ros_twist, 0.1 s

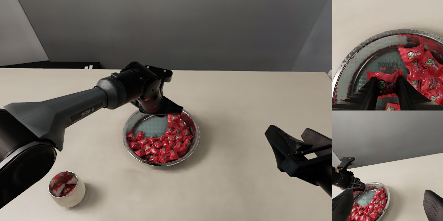R 223 -224 270, 93 29 -23, 20 -91 -35, 81. L 438 21 83, 41 -11 -91, -30 -95 -2, 23. Camera 2 -6 581, 66 0 -75, 1 -100 1

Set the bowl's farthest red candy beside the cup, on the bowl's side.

right_twist: {linear: {x: 0.110, y: 0.072, z: 0.018}, angular: {x: -0.11, y: 0.41, z: 0.10}}
right_gripper: {position: 0.072}
left_twist: {linear: {x: -0.114, y: 0.054, z: 0.005}, angular: {x: 0.11, y: 0.17, z: -0.44}}
left_gripper: {position: 0.000}
